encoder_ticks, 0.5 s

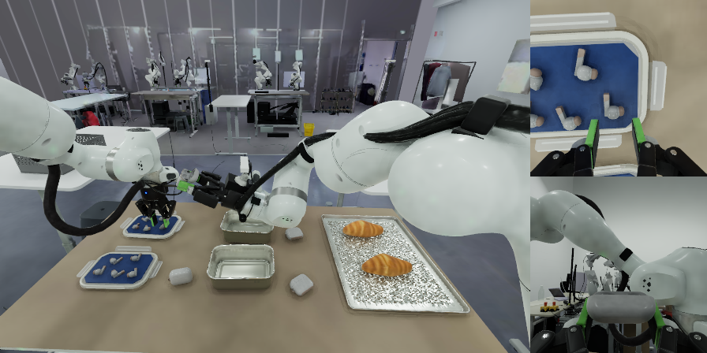R joints 38 26 -4 -111 127 88 -140, 459 172 299, -13 89 43, 99 14 1, 60. L joints 1 16 -8 -113 3 129 -2, 599 337 51, 0 0 -100, -9 -100 0, 36. Camera -83 -43 575, 90 0 -44, 1 -100 1
2477,2341,2008,791,3496,3044,457,60,2055,2232,1962,762,2080,3516,2030,36

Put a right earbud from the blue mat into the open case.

2477,2341,2008,791,3496,3044,457,19,2054,2252,1964,755,2084,3543,2032,0
